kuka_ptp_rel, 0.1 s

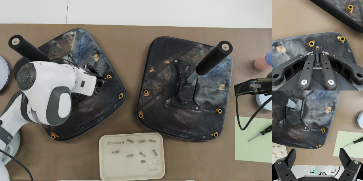R joints 1 -2 5 -93 0 89 6, 530 -345 344, -5 -2 -100, 2 -100 2, 88. L joints 4 11 -28 -115 -21 141 61, 609 149 142, 18 -39 -90, -91 -41 -1, 9. Camera 450 15 874, 15 -1 -99, 1 -100 1

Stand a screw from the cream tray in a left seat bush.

L: PTP_REL {A1 0.17, A2 0.81, A3 -0.05, A4 0.40, A5 -0.46, A6 0.52, A7 0.96}
L: GRIP(0.0)
